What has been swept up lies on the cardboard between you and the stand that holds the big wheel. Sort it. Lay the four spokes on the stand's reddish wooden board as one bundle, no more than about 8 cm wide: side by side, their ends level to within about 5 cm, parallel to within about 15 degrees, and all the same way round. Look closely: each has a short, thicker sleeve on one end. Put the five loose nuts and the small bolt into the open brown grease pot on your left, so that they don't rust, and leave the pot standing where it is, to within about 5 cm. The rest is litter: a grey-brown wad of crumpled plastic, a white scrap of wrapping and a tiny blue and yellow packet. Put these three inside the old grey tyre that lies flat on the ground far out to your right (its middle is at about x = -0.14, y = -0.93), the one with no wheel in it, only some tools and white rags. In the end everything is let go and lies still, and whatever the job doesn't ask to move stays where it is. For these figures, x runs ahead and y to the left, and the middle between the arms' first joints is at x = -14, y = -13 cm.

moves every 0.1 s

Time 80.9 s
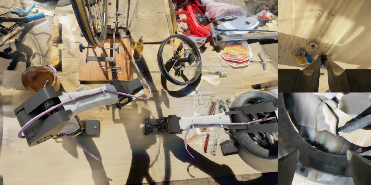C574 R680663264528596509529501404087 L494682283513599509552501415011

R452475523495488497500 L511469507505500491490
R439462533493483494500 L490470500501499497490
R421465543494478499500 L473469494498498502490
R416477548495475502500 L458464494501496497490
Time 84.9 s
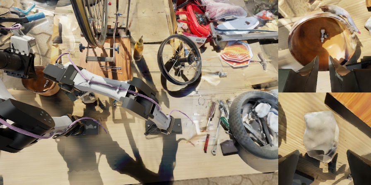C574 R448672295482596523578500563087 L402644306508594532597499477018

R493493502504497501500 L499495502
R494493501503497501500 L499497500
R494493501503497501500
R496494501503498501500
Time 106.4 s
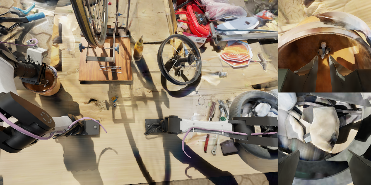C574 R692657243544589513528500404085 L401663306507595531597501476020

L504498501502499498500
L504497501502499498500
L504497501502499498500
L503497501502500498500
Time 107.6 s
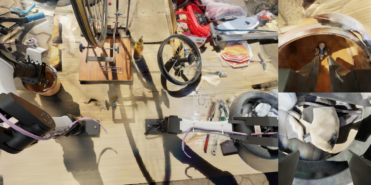C574 R692657243544589513528500404085 L402662306508594533597500476017

hold
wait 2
L496487504502500502500
L493473508504500503500
L494453509505499504500
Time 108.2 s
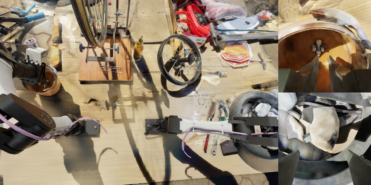C574 R692657243544589513528500404085 L403659305510594531597498476017

L495438510506499505500
L511442502505495505511
L525453495503492506511
L546481480498487505507
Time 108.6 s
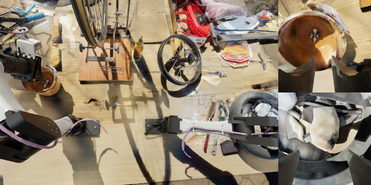C574 R692657243544589513528500404085 L409643303506594534598502479028

L557502469494483504500
L560523460491478502500
L555533458489474502500
L550539460489472502500
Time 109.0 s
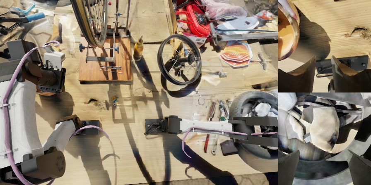C574 R692657243544589513528500404085 L432649290502596528599501490028

L547543463490470502500
L547544470491470501500
L550544477493471501500
L557538485495474501500
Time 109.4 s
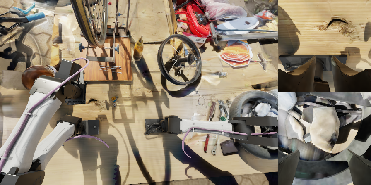C574 R692657243544589513528500404085 L451664280500599517600499505028

L563533490495476501500
L573519501498479500500
L581508509501482499500
L575503513505485499500
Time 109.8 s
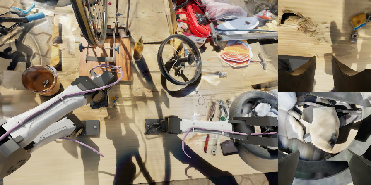C574 R692657243544589513528500404085 L474672278499599510599499515028

L568502517507489498500
L537511508505491502500
L515516503503494505500
L504511503503496505500
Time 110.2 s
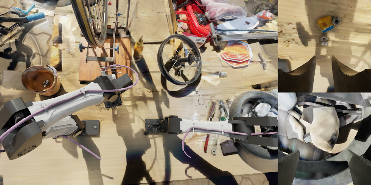C574 R692657243544589513528500404085 L486674279499599511598499522028

L502508504503498504500
L501506504503499504500
L500506504503500504500
L500506504503500504500
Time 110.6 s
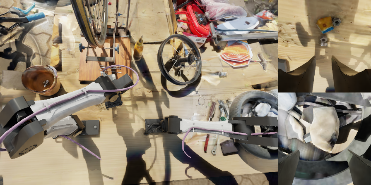C574 R692657243544589513528500404085 L486675279498599511597499524028

L500505504503500504500
L500504504503500503500
L501502504
L501500503
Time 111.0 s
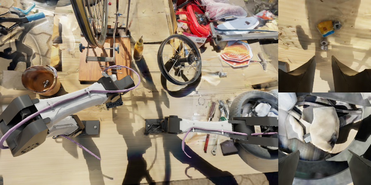C574 R692657243544589513528500404085 L486676280495599514597502524028

hold
hold
hold
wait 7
L502504499
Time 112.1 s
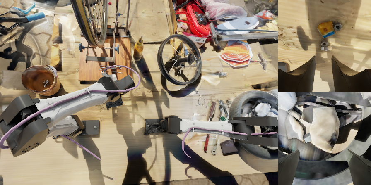C574 R692657243544589513528500404085 L486676280494599514597502524028

L502509499
L501511498
L496512496
L493510494
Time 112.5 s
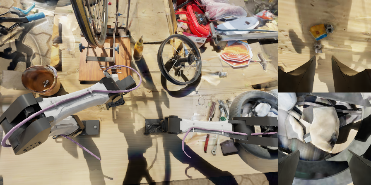C574 R692657243544589513528500404085 L489677281497599516597499523028

L491509493498499502500
L491508493498499502500
L492508494498500502500
L492507494498500502500
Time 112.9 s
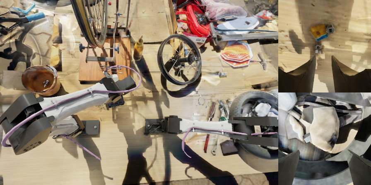C574 R692657243544589513528500404085 L488678281497599516597500523028

L492507494498500502500
L494505495
L497502497
L499505498
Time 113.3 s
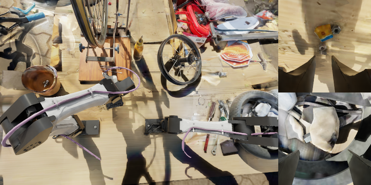C574 R692657243544589513528500404085 L487680280495599515597502523028

L499508499
L499510499
L499510499
L499507498
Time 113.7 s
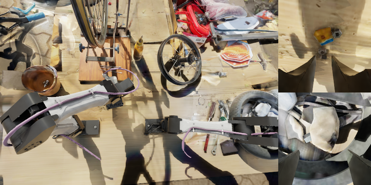C574 R692657243544589513528500404085 L487682280495599515597501523028

L499504499
L500502499499500501472
L500502499499500501472
L500501499499500500489
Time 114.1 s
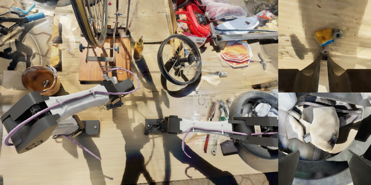C574 R692657243544589513528500404085 L487683280495599515597501523012

L500501499499500500489
L500501499499500500489
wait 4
L503493502502500497490
L507485504505500493490
L509477506505500492490
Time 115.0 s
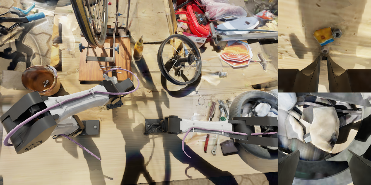C574 R692657243544589513528500404085 L487682280497599515597499523012

L510470508506500491490
L490471503501499498490
L472471500497497503490
L454470503498496499490
